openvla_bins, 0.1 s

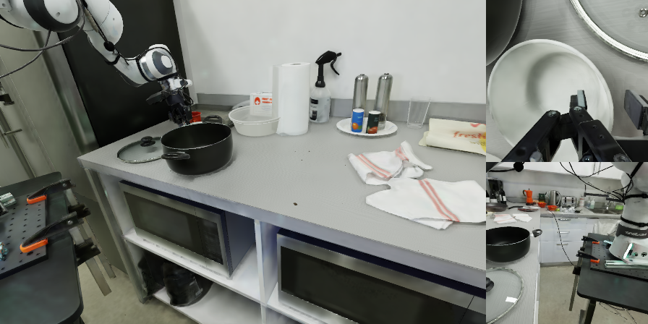R -250 -144 1078, 28 92 26, -75 3 66, 40. Camera 390, -8 -89 -45

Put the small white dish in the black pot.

128 129 128 128 128 128 122
